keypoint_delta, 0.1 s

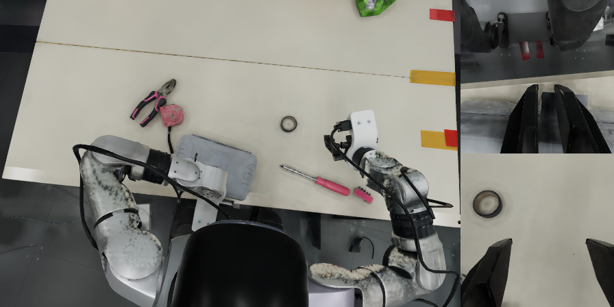R 257 656 181, -11 77 62, 99 1 16, 60. L -47 729 40, -4 99 -17, -98 -1 18, 12. Camera 755, 1 98 21, 100 -1 0

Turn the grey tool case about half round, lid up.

R500500500495500499504500501 L497491497462501513540501495
